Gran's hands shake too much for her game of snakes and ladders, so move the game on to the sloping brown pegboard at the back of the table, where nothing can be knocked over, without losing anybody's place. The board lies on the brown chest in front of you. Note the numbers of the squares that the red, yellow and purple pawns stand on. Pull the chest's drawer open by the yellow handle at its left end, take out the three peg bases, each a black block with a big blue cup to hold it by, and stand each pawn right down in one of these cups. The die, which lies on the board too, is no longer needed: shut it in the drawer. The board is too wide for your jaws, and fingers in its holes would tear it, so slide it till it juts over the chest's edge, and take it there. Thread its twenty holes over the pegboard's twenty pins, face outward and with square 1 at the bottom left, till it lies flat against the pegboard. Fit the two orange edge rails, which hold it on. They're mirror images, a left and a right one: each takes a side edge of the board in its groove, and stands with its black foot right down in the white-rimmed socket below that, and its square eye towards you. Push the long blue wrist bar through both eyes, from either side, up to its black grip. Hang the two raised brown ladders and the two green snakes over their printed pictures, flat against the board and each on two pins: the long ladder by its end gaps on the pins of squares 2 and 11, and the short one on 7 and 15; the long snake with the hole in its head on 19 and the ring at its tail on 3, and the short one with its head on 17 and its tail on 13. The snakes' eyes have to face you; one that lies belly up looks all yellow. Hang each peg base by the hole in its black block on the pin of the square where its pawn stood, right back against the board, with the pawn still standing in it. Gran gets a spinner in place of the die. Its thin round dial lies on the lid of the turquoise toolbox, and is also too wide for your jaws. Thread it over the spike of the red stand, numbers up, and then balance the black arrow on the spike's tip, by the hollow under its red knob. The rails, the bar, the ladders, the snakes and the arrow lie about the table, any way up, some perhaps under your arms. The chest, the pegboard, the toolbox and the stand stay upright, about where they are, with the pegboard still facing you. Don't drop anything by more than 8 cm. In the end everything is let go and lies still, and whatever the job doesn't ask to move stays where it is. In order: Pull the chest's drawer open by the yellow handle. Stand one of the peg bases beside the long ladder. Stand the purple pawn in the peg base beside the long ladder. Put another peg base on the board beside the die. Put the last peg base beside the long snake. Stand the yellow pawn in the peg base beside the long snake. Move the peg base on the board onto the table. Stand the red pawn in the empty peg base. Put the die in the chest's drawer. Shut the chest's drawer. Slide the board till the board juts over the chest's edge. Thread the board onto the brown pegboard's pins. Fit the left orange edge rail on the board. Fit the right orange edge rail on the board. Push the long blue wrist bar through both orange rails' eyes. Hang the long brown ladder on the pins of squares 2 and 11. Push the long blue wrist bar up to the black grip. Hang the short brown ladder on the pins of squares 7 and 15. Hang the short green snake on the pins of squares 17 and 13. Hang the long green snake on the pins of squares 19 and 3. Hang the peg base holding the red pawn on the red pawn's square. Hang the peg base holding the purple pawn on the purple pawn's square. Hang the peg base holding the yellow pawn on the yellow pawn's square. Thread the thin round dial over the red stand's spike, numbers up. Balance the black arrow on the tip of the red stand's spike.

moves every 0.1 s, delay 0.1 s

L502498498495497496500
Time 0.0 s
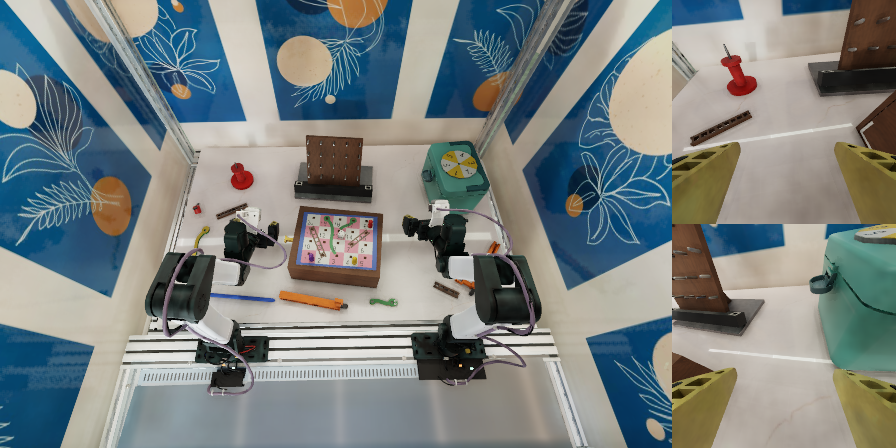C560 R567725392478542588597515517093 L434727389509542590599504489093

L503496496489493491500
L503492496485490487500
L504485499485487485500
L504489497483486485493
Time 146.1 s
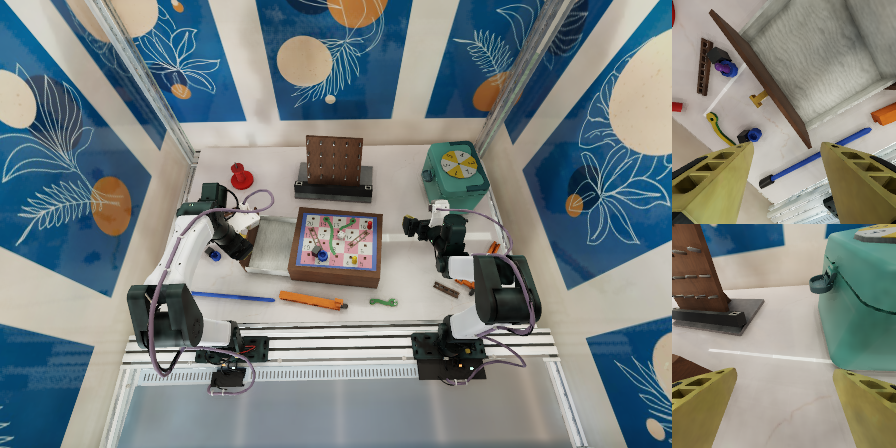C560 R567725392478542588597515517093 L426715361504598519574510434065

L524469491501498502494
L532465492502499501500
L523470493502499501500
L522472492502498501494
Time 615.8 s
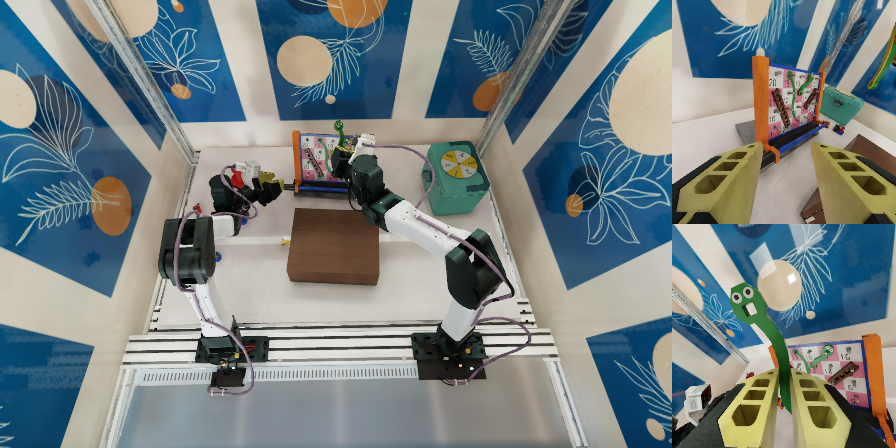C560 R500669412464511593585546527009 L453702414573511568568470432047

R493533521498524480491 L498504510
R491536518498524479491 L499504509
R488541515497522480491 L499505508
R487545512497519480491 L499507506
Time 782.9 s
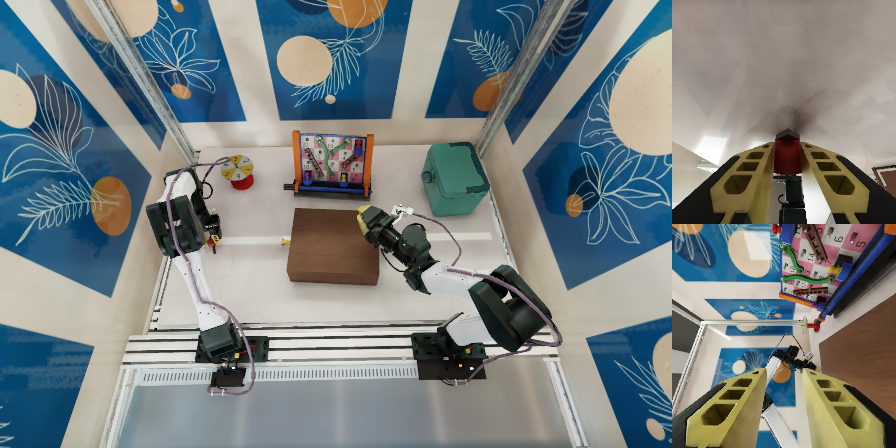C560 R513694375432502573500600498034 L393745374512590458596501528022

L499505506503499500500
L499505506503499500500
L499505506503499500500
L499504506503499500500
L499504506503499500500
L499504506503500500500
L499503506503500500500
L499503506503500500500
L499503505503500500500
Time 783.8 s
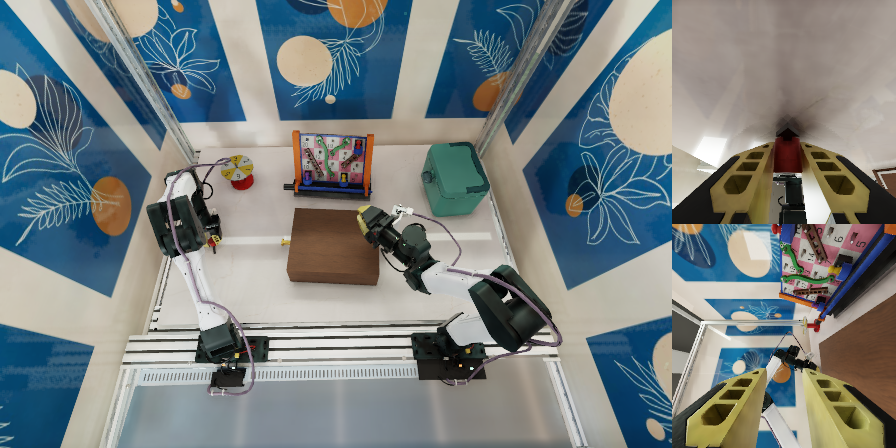C560 R513694375432502573500600498034 L393746374511590458596501528022

L499503505503500500500
L499502505503500500500
L499502505
L499502505
L499502505
L499502505
L499502505
L498502504
L498501504
L499501504
L499501504
L498501504
L499501504
L499501504
L499501504
L498501504502499501524
L499501504502499501524
L500502504502499500513
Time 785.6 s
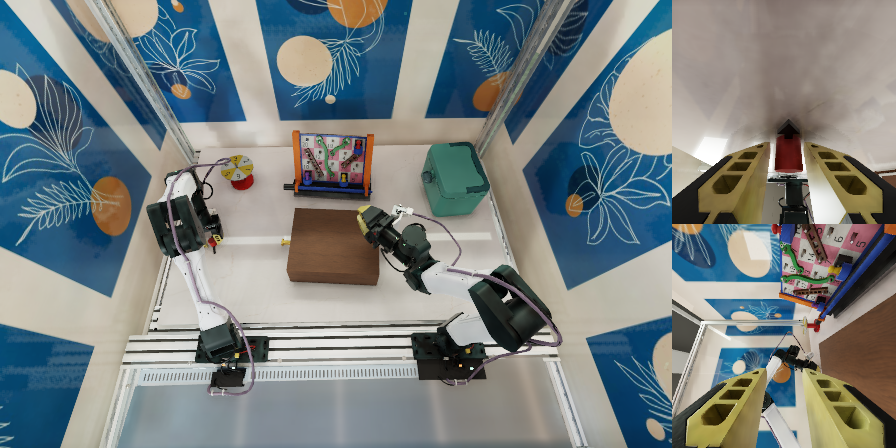C560 R513694375432502573500600498034 L393746374511590459596501527038

L501502503
L501501503
L501502503
L500494505504499500500
L499487508507499501500
L499477508510499502500
L499466509513499503500
L499456508518499505500
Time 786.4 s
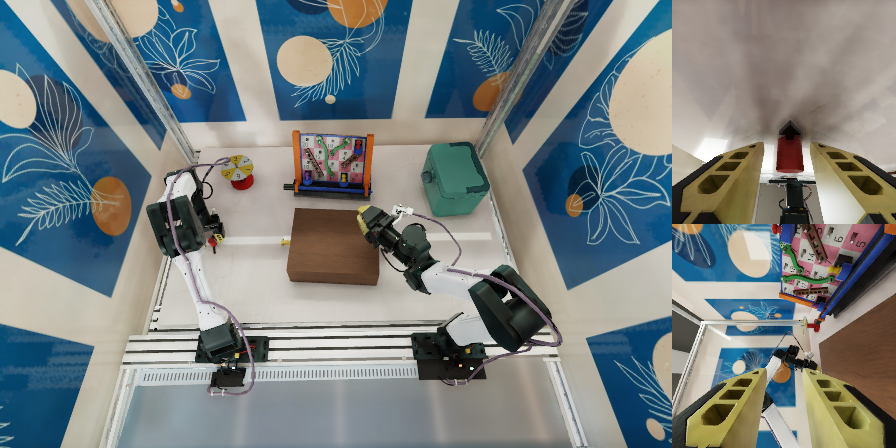C560 R513694375432502573500600498034 L392746375509592461596502527044

L501448504520499506500
L500454505523499507500
L499465510525499507500
L497476514526499507500
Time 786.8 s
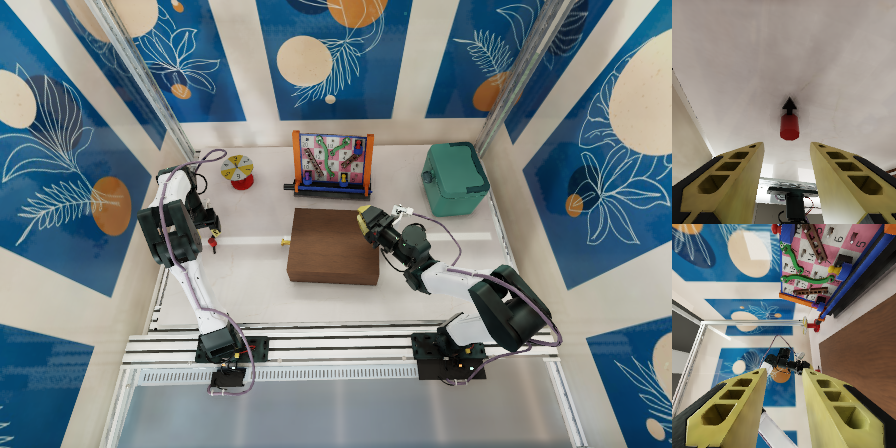C560 R513694375432502573500600498034 L392736377503598479596503528044

L496482518527499507500
L495481521529499507500
L494478524531499508500
L493476525532499508500
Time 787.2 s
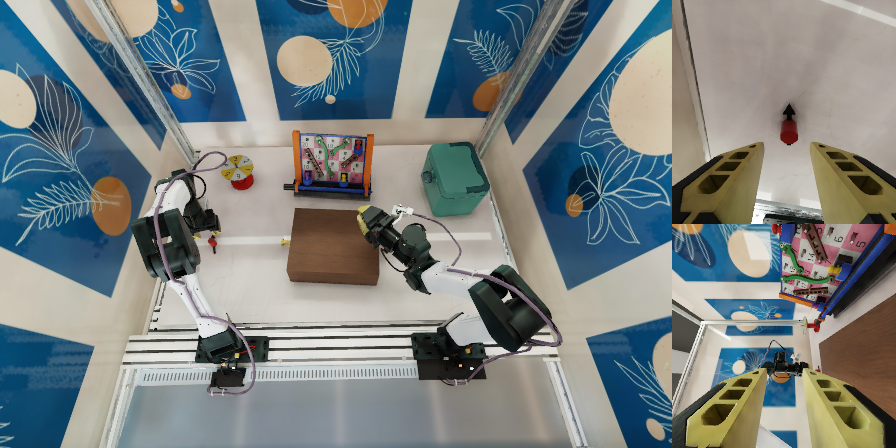C560 R513694375432502573500600498034 L391735379497600499596504528044

L493475526533499508500
L493474526533500508500
L493473525534500508500
L492470524534500509500
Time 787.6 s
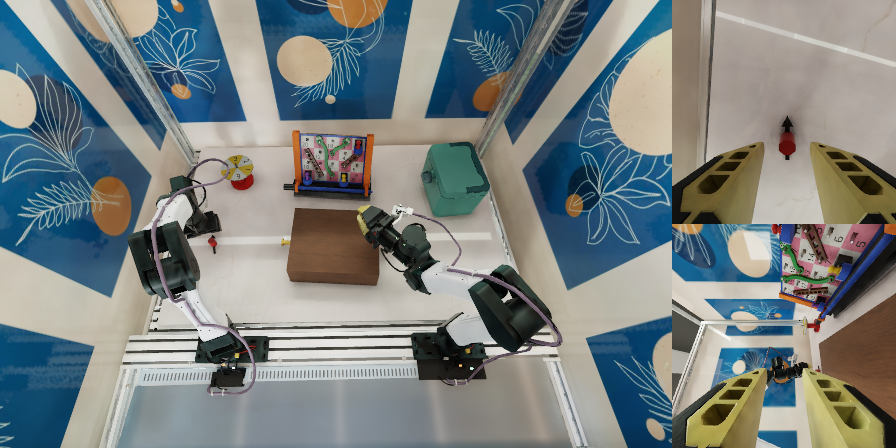C560 R513694375432502573500600498034 L391734382490597522596503529044

L491468523535500509500
L491466522536500510500
L491464521536500510500
L493463518537501510500
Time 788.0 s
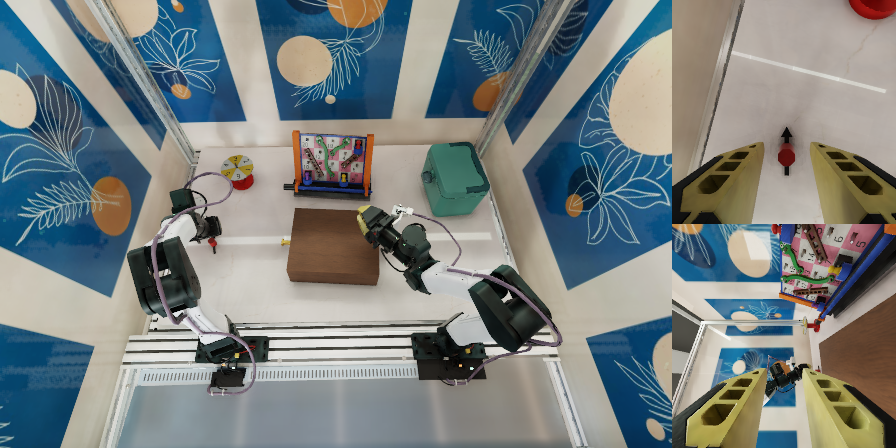C560 R513694375432502573500600498034 L391733383484589544596503529044

L493460516537501510500
L496461510538501511500
L498461506538502512500
L499466504534502511500
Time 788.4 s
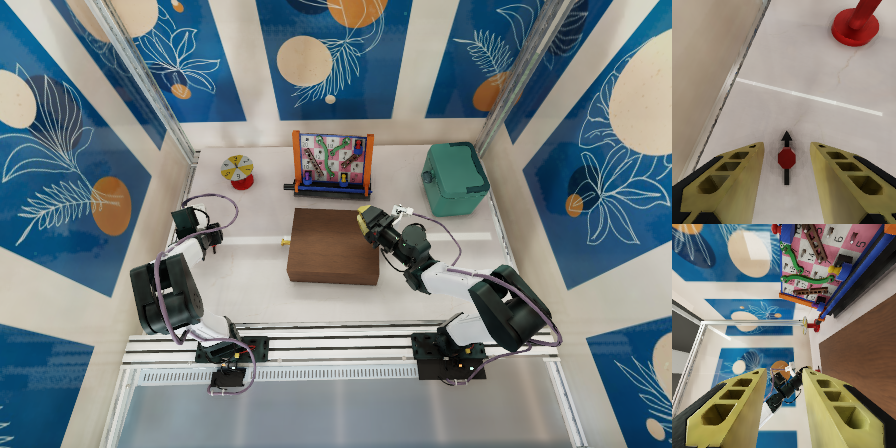C560 R513694375432502573500600498034 L392733380479575563595502530044

L498467505529502509500
L497466507526502508500
L496465510522501507500
L497468510518501506500
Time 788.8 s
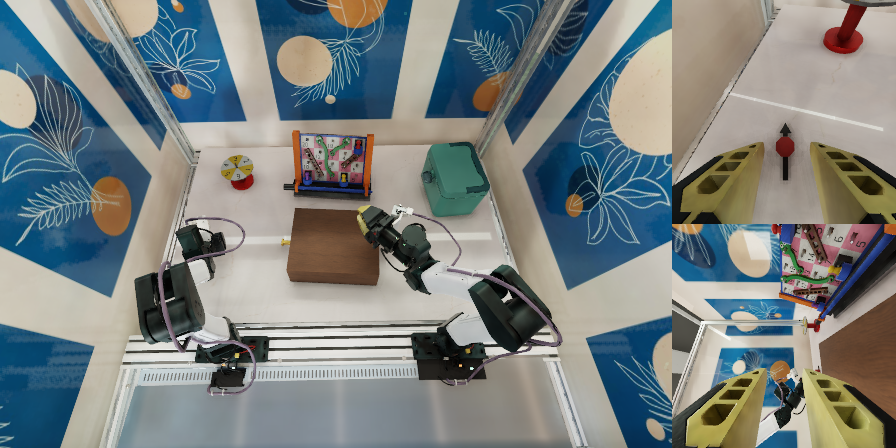C560 R513694375432502573500600498034 L393734377476564573596502529044

L497471509515501505500
L498477506512501504500
L499482504510501503500
L499484503509501502500
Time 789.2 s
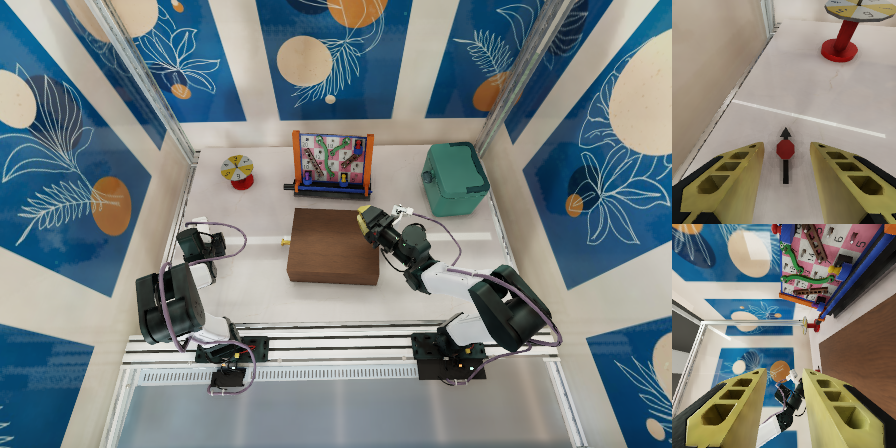C560 R513694375432502573500600498034 L393733377475559577596502529044

L500486503508501502500
L499486503508501502500
L499485504508501502500
L498485505508501502500
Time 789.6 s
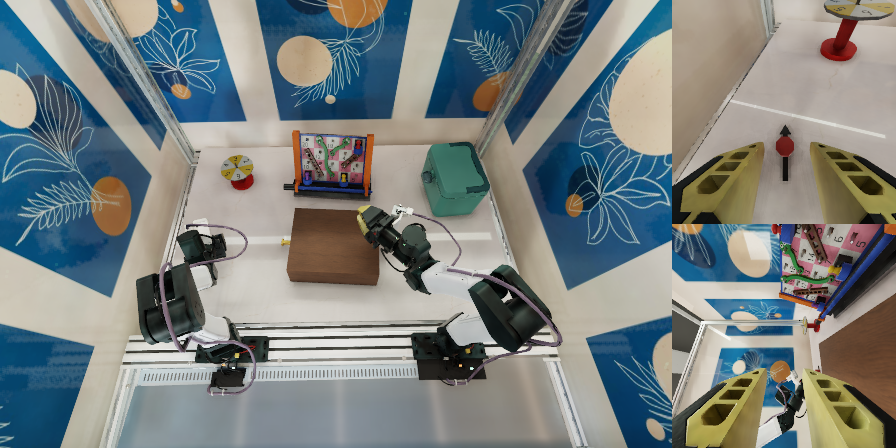C560 R513694375432502573500600498034 L393734376475558577596502529044

L498484505507501502500
L498485505507501502500
L498485504507501502500
L498485505507501502500
L498485505507501502500
L498485504507501502500
L498485505507501502500
L498485505507501502500
L498485505507501502500
L498485505507501502500
L498484505507501502500
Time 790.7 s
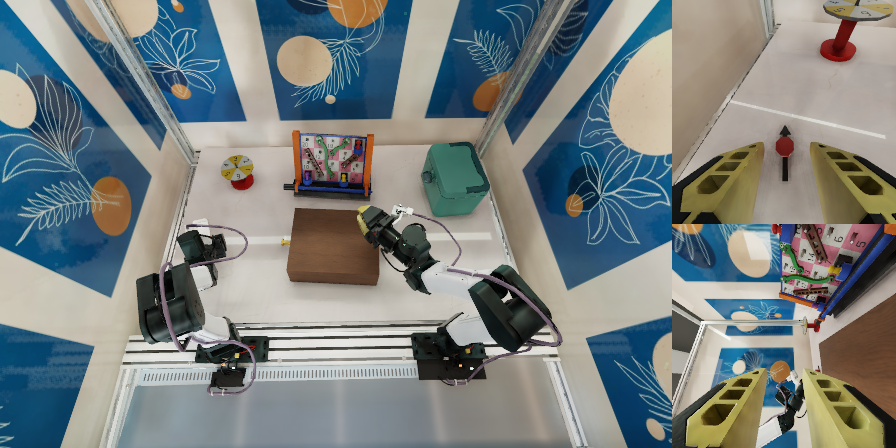C560 R513694375432502573500600498034 L393733376475558578596502529044

L499486504506501502500
L499488503505501501500
L499489502505501501500
L499489502504500501500
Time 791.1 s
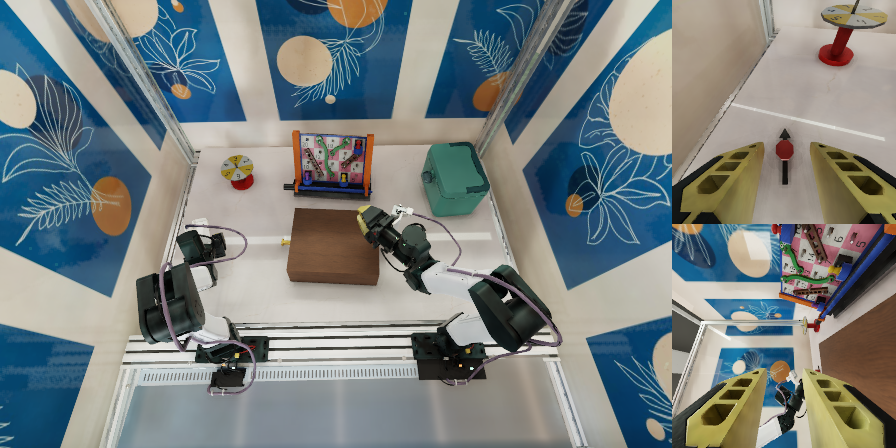C560 R513694375432502573500600498034 L393732377475556579596502529044

L499490502504500502500
L500490502504500502500
L500490502504500502500
L500490502504500502500
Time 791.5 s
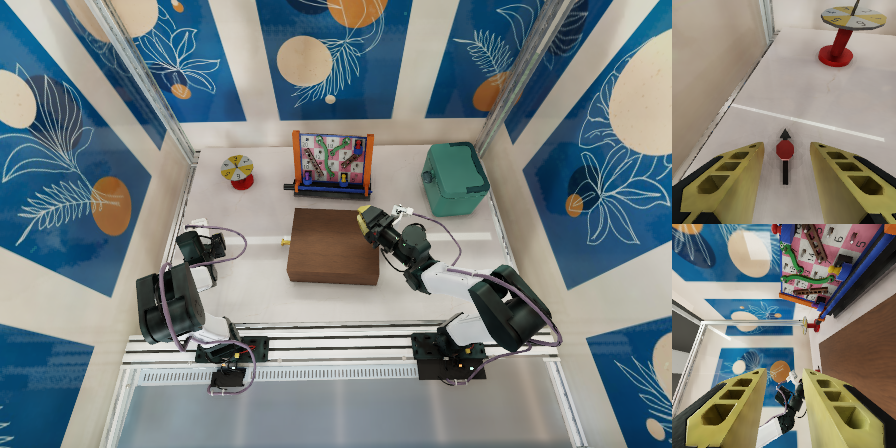C560 R513694375432502573500600498034 L393732377475555580596501529044

L499490503503500501500
L499490503503500501500
L499490503503500501500
L499490503503500501500
L498493505503500501500
L497497507503500501500
L496500508
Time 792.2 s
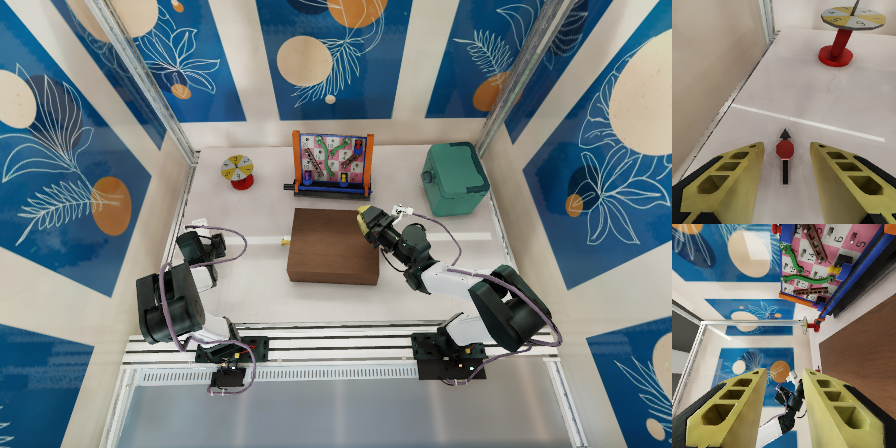C560 R513694375432502573500600498034 L393732377475555580596502529044

L495504509
L495504510502500501500
L494502512
L494500512503499501500
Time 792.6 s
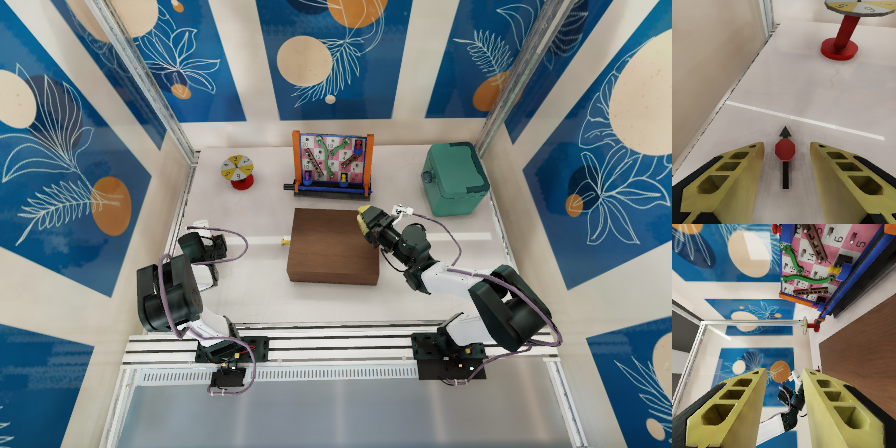C560 R513694375432502573500600498034 L393737377476557579596501529044

L494499512503499501500
L494498511502499501500
L494498510
L495499508502500501500
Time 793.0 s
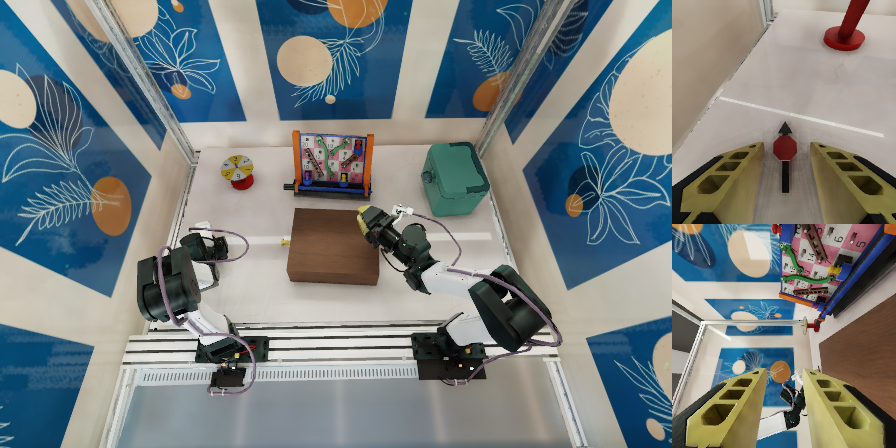C560 R513694375432502573500600498034 L393740377476559577596501529044

L496500507501500501500
L496497507
L496497507501499501500
L496499507
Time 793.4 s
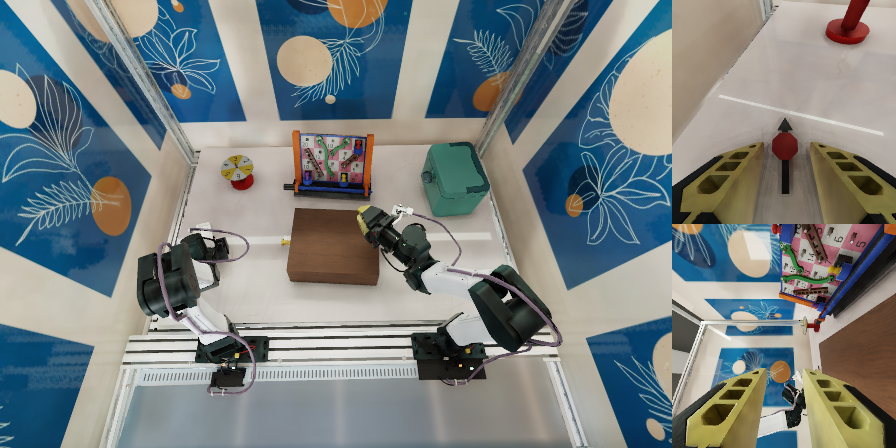C560 R513694375432502573500600498034 L393742377477560576596501529044

L496500506501499500500
L496498507
L496494508
L495494508
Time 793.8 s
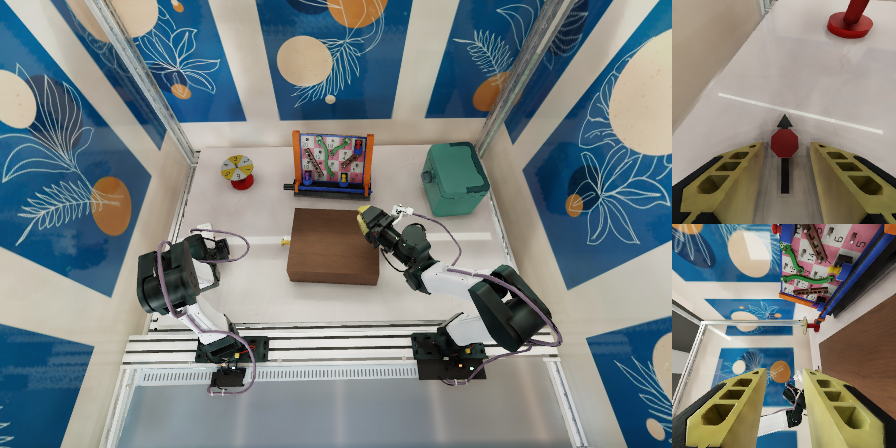C560 R513694375432502573500600498034 L393744377477561575596501529044

L495494508
L495494508
L496494508
L496494508
L496494507
L496495506
L496495505
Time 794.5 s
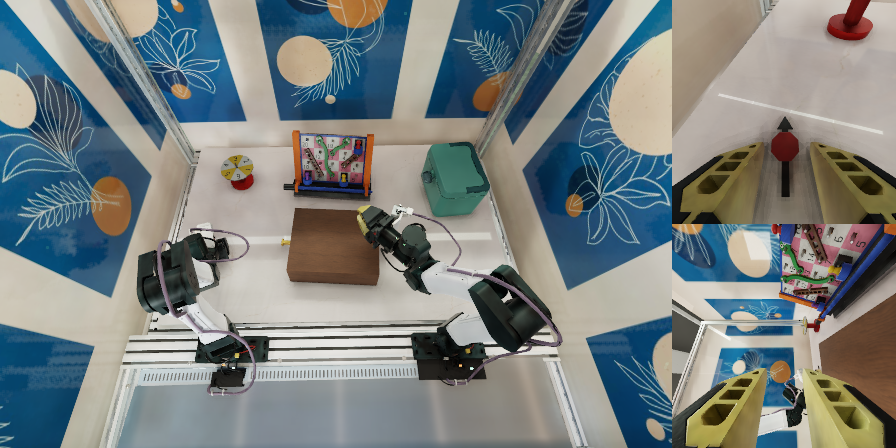C560 R513694375432502573500600498034 L393744377477561576596501529044

L496495505
L497495505
L497495505
L497495505
L497495505
L497495505
L497495505
L497496504
L498498502
hold
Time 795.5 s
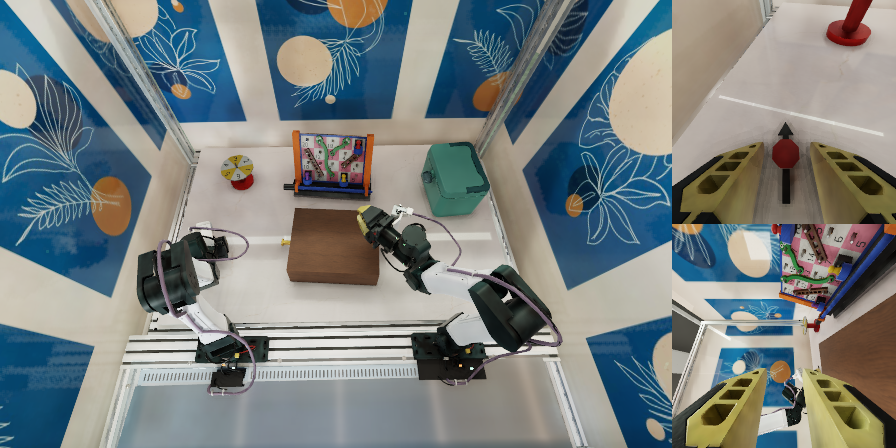C560 R513694375432502573500600498034 L392743379476560577596501529044

hold
hold
L499500500500500500460
L499500500500500500460
L499500500500500500477
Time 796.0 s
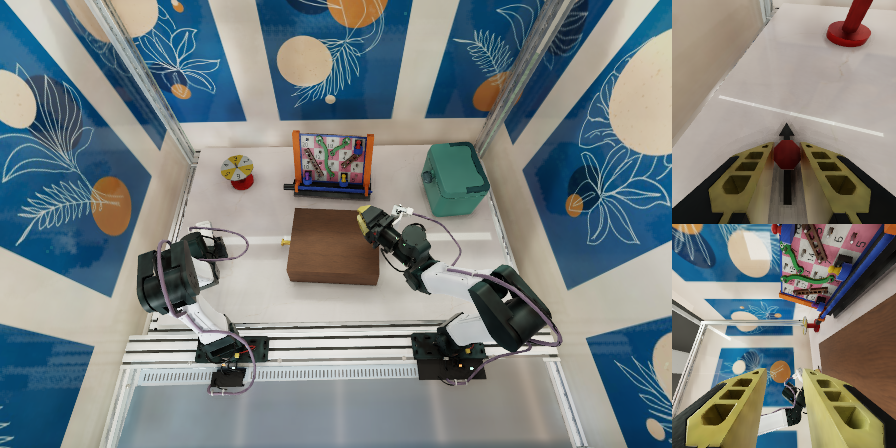C560 R513694375432502573500600498034 L392742379476560577596501529022

L499500500500500500479
L500500500500500500479
L500500500500500500479
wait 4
L497489507503500502490
L495478513506500503490
L493465522509500504490
L492455527511501505490
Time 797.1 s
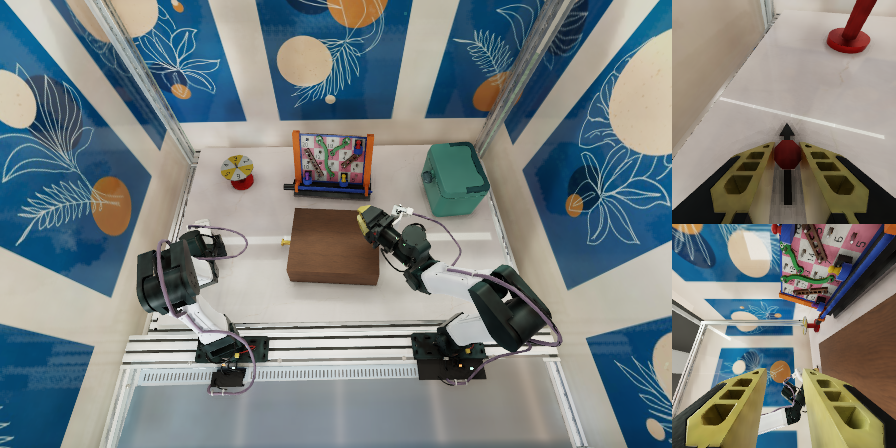C560 R513694375432502573500600498034 L391740381475557578596501529022

L495447534509502504490
L498445538506503503490
L503449540502504501490
L510455540498505500490
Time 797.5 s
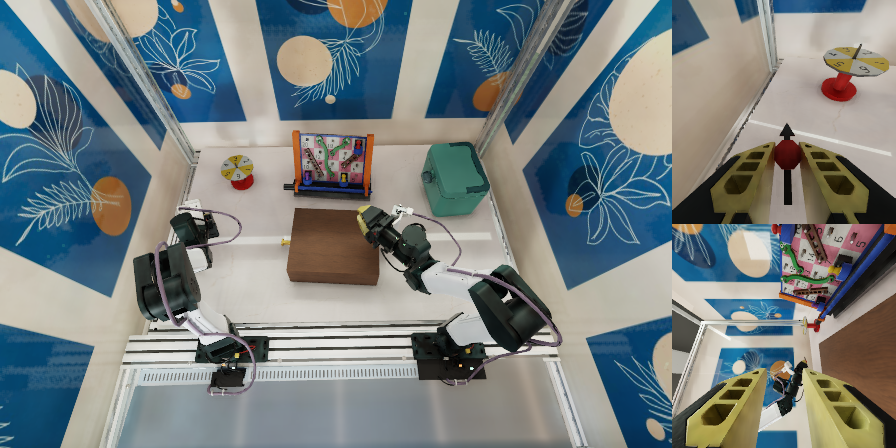C560 R513694375432502573500600498034 L387725392473546585596502529022

L515462538494505498490
L517466538492506497490
L520474539489506496490
L523484540486506496490
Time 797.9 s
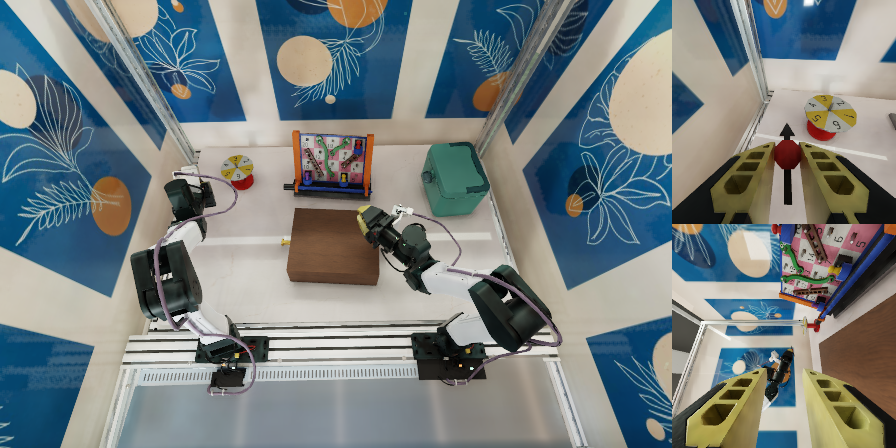C560 R513694375432502573500600498034 L389704409478540589597503523022

L526499535484506496490
L526506529483505496490
L523509524484504496490
L522512525484504497490
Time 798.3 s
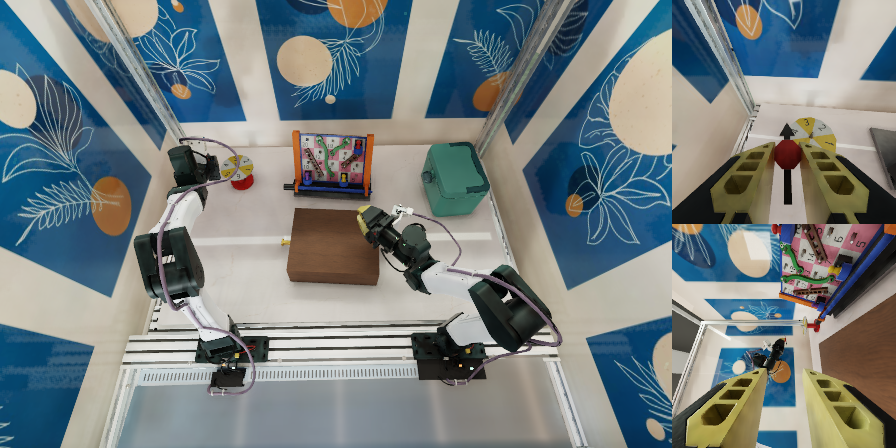C560 R513694375432502573500600498034 L396693427487545588599502514022

L523514527485504498490
L519517517487503498490
L517523513487502499490
L515527513488502499490
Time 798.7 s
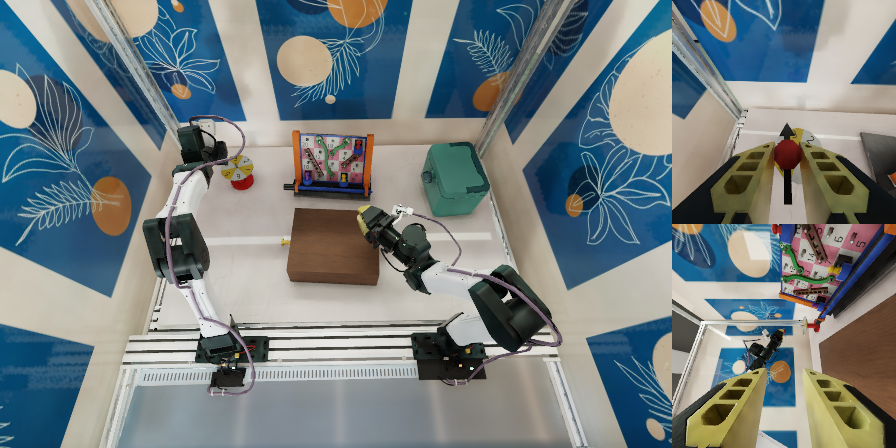C560 R513694375432502573500600498034 L402692438492551586600501509022

L512529518490501499490
L512531515491501499490
L509529508492501500490
L507525502494500500490
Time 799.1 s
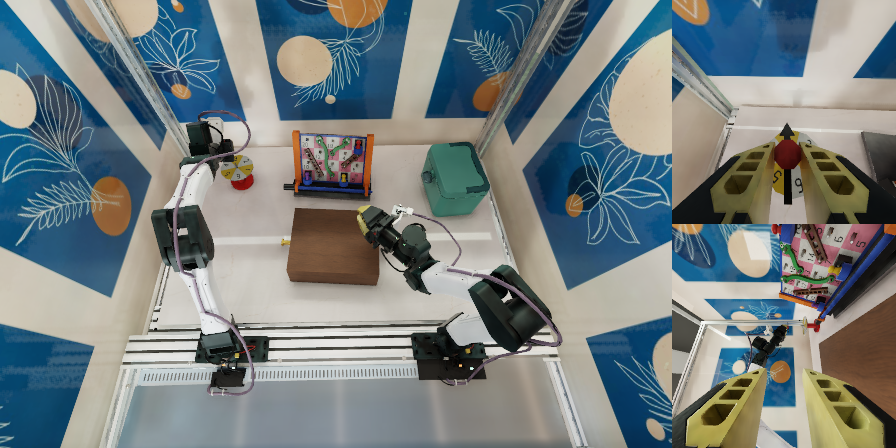C560 R513694375432502573500600498034 L404698444494555583600500507022

L505521499495500500490
L505518498496500501490
L505518498497500501490
L505520498497500501490
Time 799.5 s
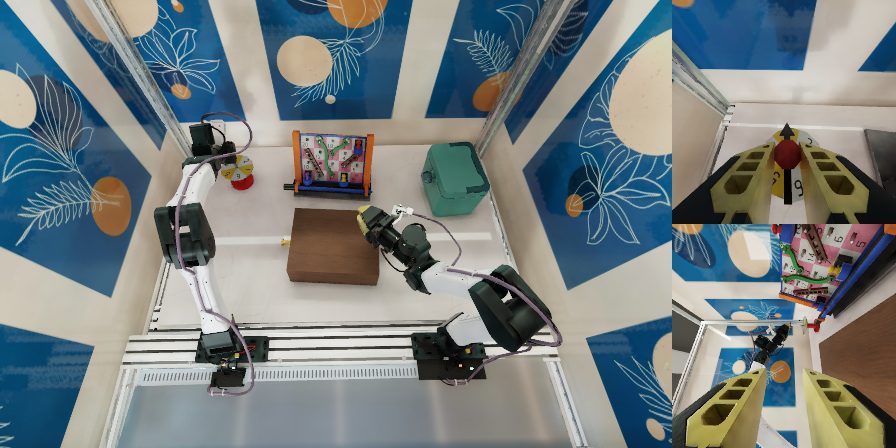C560 R513694375432502573500600498034 L405702445495558582600500506022

L505523498497500501490
L505526497496500500490
L505527497496500500490
L505526497496500500490
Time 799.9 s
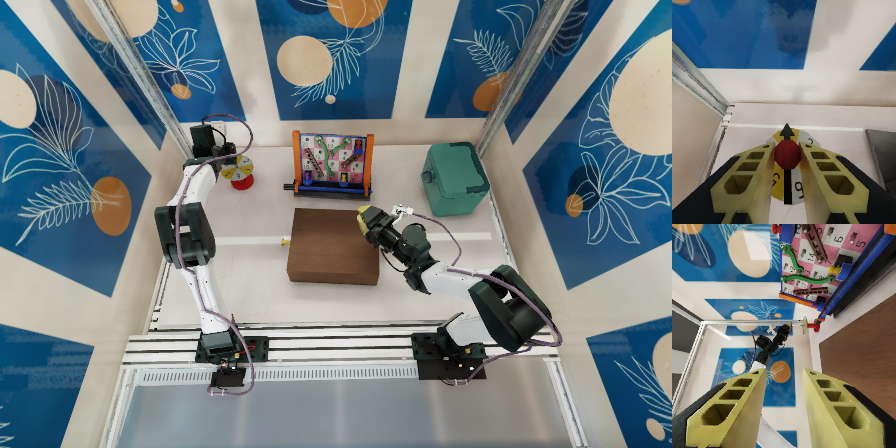C560 R513694375432502573500600498034 L405703445495557582600500506022

L505523497496500501490
L505520497496500501490
L505518497497500501490
L505518497497500501490
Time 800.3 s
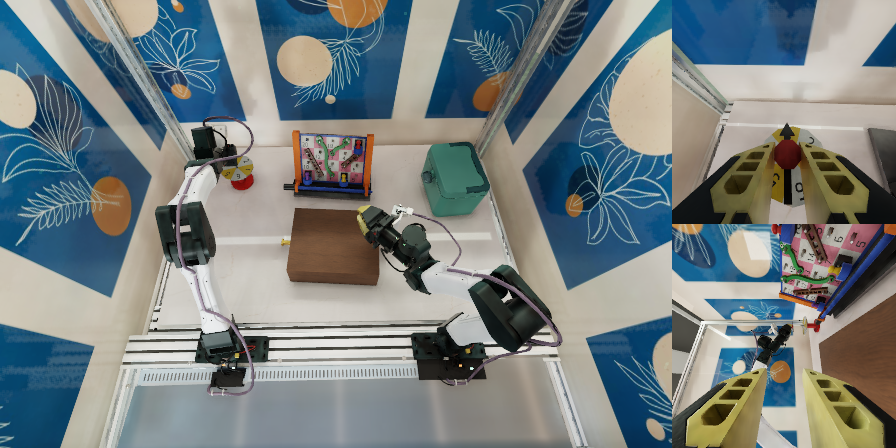C560 R513694375432502573500600498034 L405705445495558582600500506022

L505518496496500500490
L505517496496500500490
L505517496496500500490
L505517496496500501490
L505517496496500501490
L505517496496500500490
L505517496496500500490
L505517496496500500490
L505517496496500501490
L508517498496501500490
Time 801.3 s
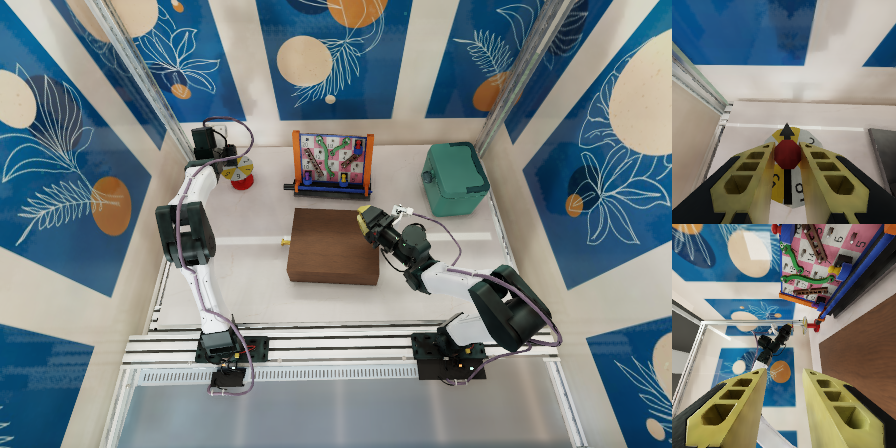C560 R513694375432502573500600498034 L405705445495557582600500506022

L510516500497501500490
L509514501497501500490
L508512501
L507511502498502500490
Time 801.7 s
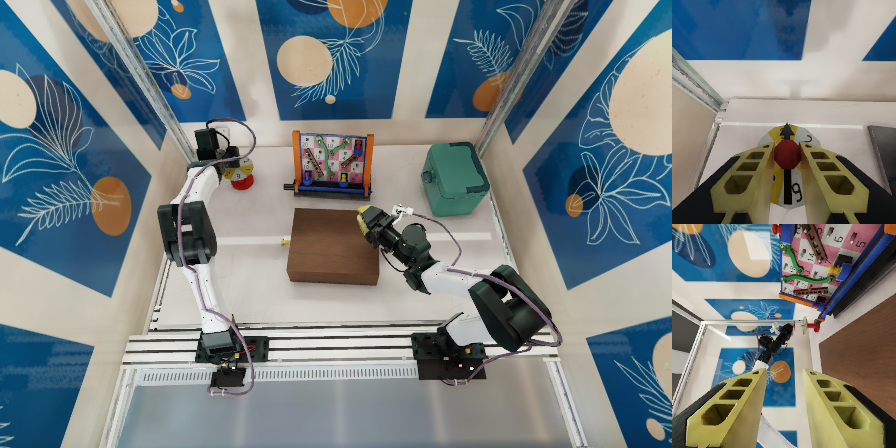C560 R513694375432502573500600498034 L407708446496559581600500505022

L505510502
L504510502
L503509501498501500490
L502508501
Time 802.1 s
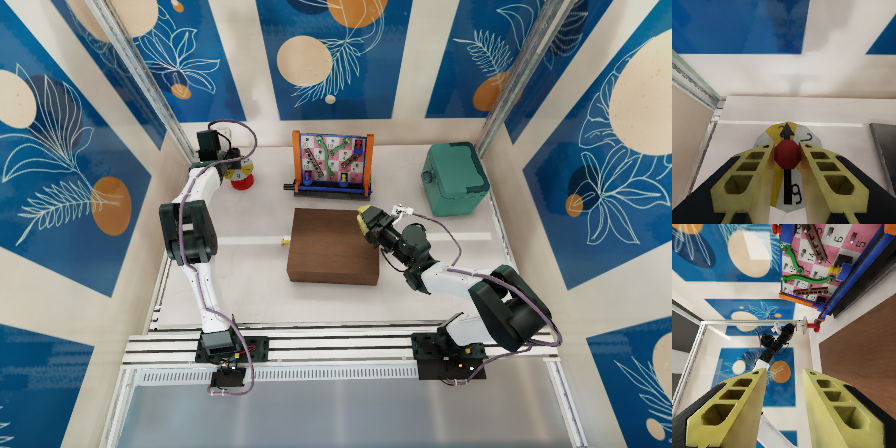C560 R513694375432502573500600498034 L407710446496560580600500505022

L502507501
L503505501
L503504501
L502503501
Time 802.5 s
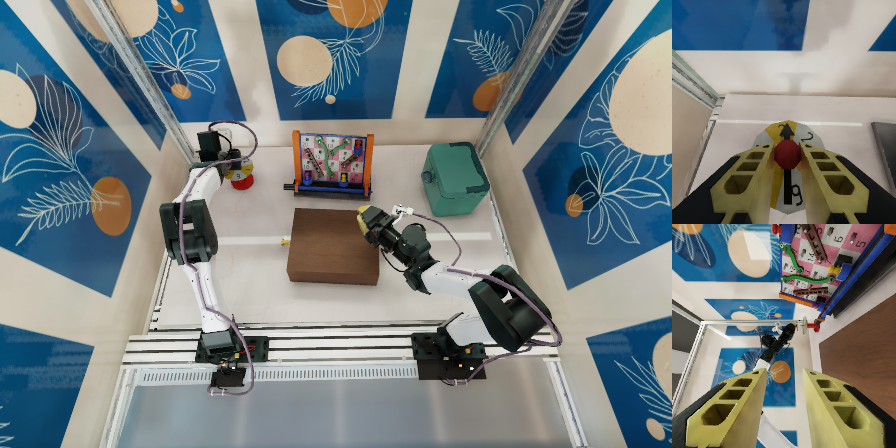C560 R513694375432502573500600498034 L407711446496561579600500505022

L502503501
L502503501
L503503501
L503503501
L502503501
L502502501
L502501501
L502501501
L503501501
L502501501
L502501501
L502501501
L503501501
L503501501
L503502501
L503504501
L503505501499501500490
L503506501
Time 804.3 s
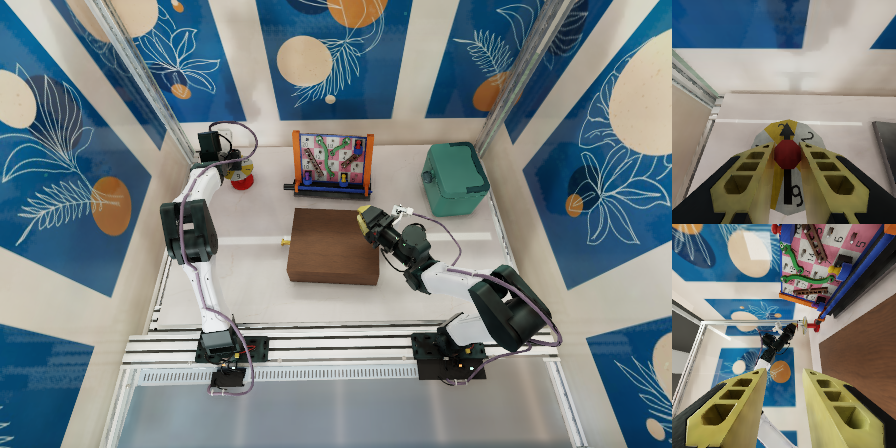C560 R513694375432502573500600498034 L407712446496561579600500505022

L503506500
L503505500499501500490
L503504500
L503504500
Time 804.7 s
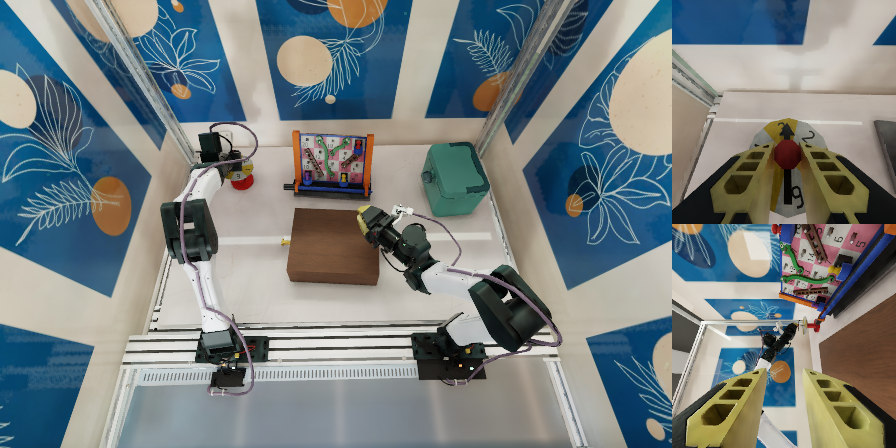C560 R513694375432502573500600498034 L407714446496562579600499505022

L503503500
L503503500
L503503500
L503502500
L503502500
L503502500
L503503500
L503503500
L503502500
L503502500
L503502500
L504502500
L504503500
L505503500
L504503499
L503503499
L503503499
L502503499
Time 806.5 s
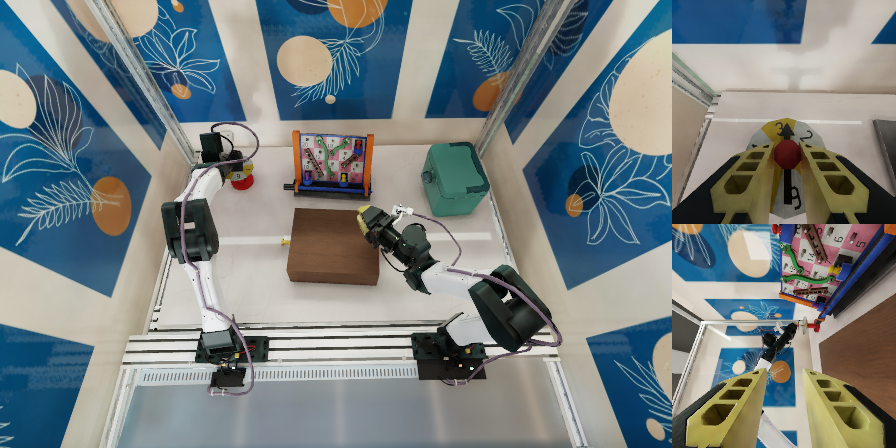C560 R513694375432502573500600498034 L408714446497562579600499505022

L502503499
L502503499
L502503499
L502503499
L502503499
L501503499
L501503499
L500503498
L500503498
L500503498
L499504498
L498504498498499501490
L498504498
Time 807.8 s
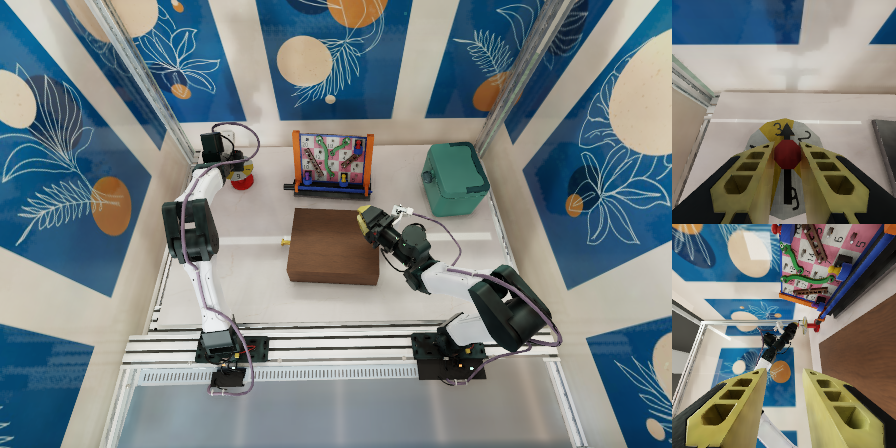C560 R513694375432502573500600498034 L408714446497562579600500504022

L497503498
L498503498
L498504498
L498503498
L498503498
L498504498
L498503498
L498503498
L498503498
L498503498
L498503498
L498503498
L498503498
L499503498
L498503498
L498502498
L499502498
L499502498
L498502498
L498503498
L498502498
L497503498
L497503497
L496503497499498501490
L496503497
L497503497
L497502498
L498501498
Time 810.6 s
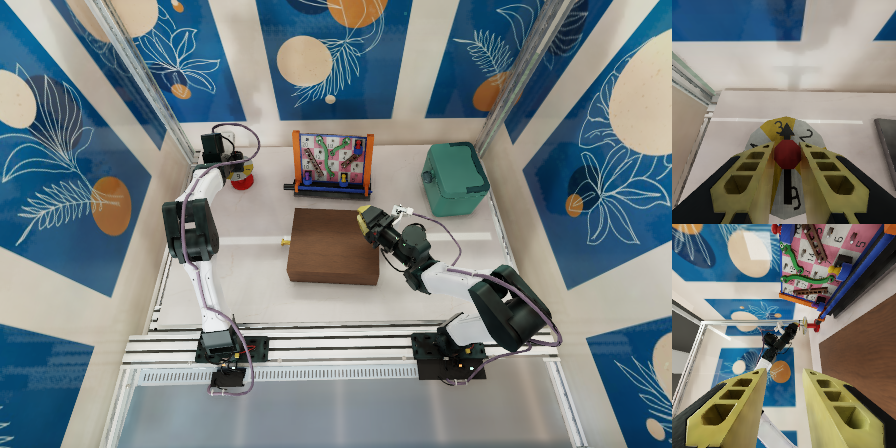C560 R513694375432502573500600498034 L408715446496562578600500505022

L498501498
L498501498
L498501498
L498501498
hold
L499498500
L499497500
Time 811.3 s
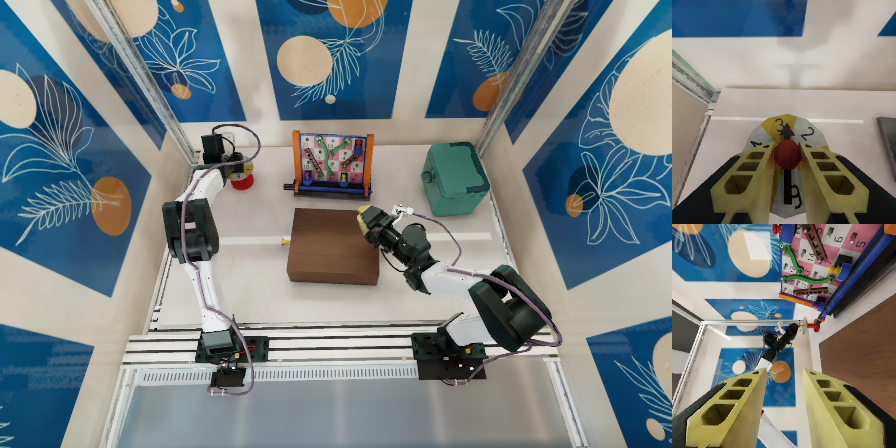C560 R513694375432502573500600498034 L408716445495563578600500506022

L499497500
L499497500
L500497500
L500497500
L500497500
L500497500
L500499500
L500501500500500500490
L500502501
L500502501500500500490
L500504501
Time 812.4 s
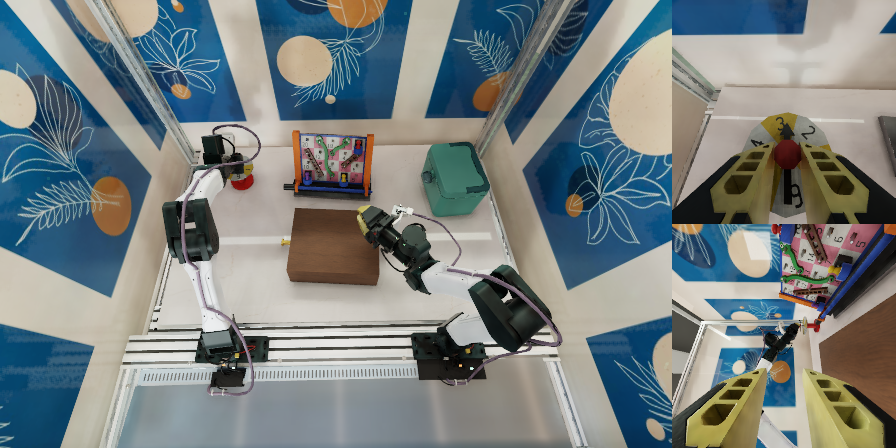C560 R513694375432502573500600498034 L408717445495563577600501506022

L500505501499500500490
L500507501
L500508502
L500510502498500500490
L500510501
L500507502
L500504502
